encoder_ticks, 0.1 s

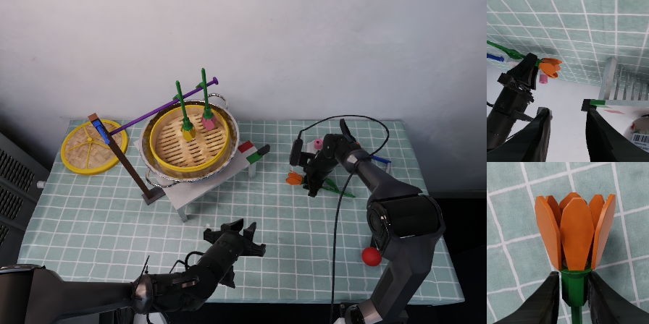R joints 10 111 -74 10 53 -71, 369 -205 53, 4 13 -99, 96 -27 0, 19. L joints -79 83 -43 74 40 56, 193 -18 171, 69 -41 -59, 32 91 -25, 26. Camera -17 -15 849, 50 1 -87, 1 -100 0
2161,3314,1208,2161,2648,1239,19,1147,2995,1554,2891,2498,2689,26

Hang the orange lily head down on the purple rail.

2175,3269,1203,2183,2675,1367,0,1147,2995,1554,2891,2498,2689,27
